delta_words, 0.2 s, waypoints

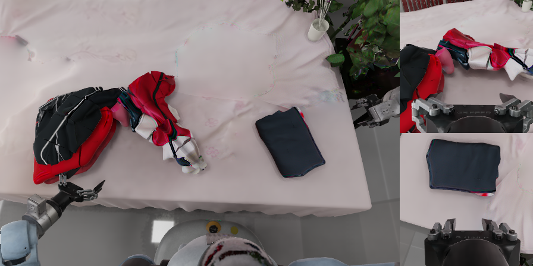R 517 784 354, 4 97 25, -40 -21 89, 49. L -378 911 190, 35 60 72, 90 0 -43, 104. Camera 1127, 0 94 35, 100 0 0

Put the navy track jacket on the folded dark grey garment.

R right 40 up 1 near 36 cw 5 tipleft 5 open 2
